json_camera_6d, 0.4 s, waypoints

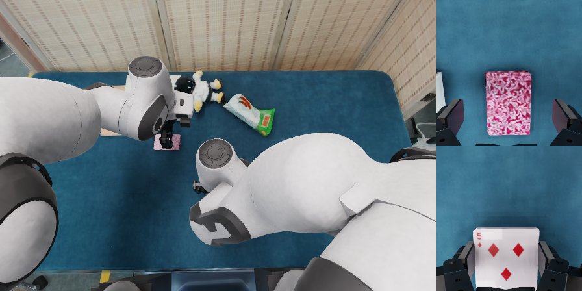R -4 143 850, 0 39 92, 100 -4 1, 54. L -152 -40 878, 0 39 92, -2 92 -39, 78. Camera 875, 0 -38 -92
{"right": {"position": [-0.004, 0.143, 0.850], "rotation": [-0.043, -0.920, 0.389, 0.999, -0.041, 0.012], "gripper": 0.054}, "left": {"position": [-0.152, -0.040, 0.878], "rotation": [1.000, 0.015, -0.012, -0.018, 0.921, -0.390], "gripper": 0.078}}

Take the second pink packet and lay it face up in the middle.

{"right": {"position": [-0.009, 0.143, 0.860], "rotation": [-0.051, -0.925, 0.377, 0.999, -0.051, 0.011], "gripper": 0.044}, "left": {"position": [-0.152, -0.040, 0.876], "rotation": [1.000, 0.016, -0.011, -0.019, 0.921, -0.388], "gripper": 0.078}}
